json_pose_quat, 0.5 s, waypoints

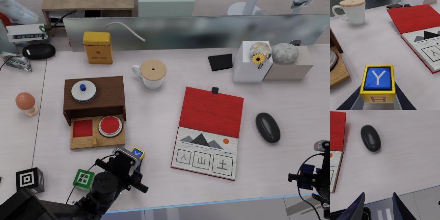R 233 -430 170, 63 -14 -77, -21 -98 0, 39. L 331 32 39, 78 -51 -36, -55 -84 -1, 38. Camera 30 15 865, 49 -9 -86, -7 -100 7
{"right": {"position": [0.233, -0.430, 0.170], "rotation": [0.038, 0.934, -0.100, 0.341], "gripper": 0.039}, "left": {"position": [0.331, 0.032, 0.039], "rotation": [0.158, 0.791, -0.239, 0.541], "gripper": 0.038}}

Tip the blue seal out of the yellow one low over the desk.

{"right": {"rotation": [0.039, 0.934, -0.099, 0.340], "gripper": 0.040}, "left": {"position": [0.334, 0.030, 0.046], "rotation": [0.161, 0.784, -0.235, 0.551], "gripper": 0.000}}
